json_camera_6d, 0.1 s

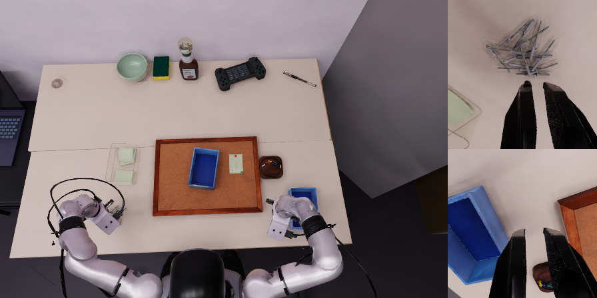R 180 215 1017, 0 35 94, -95 -30 11, 16. L -406 223 1043, 0 35 94, -65 71 -27, 10. Camera 1130, 1 -35 -94
{"right": {"position": [0.180, 0.215, 1.017], "rotation": [-0.317, 0.888, -0.332, -0.948, -0.298, 0.110], "gripper": 0.016}, "left": {"position": [-0.406, 0.223, 1.043], "rotation": [0.761, 0.609, -0.223, -0.649, 0.712, -0.269], "gripper": 0.010}}

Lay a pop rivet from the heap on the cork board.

{"right": {"position": [0.180, 0.215, 1.017], "rotation": [-0.318, 0.888, -0.333, -0.948, -0.298, 0.111], "gripper": 0.016}, "left": {"position": [-0.411, 0.229, 1.045], "rotation": [0.629, 0.727, -0.275, -0.777, 0.582, -0.240], "gripper": 0.009}}
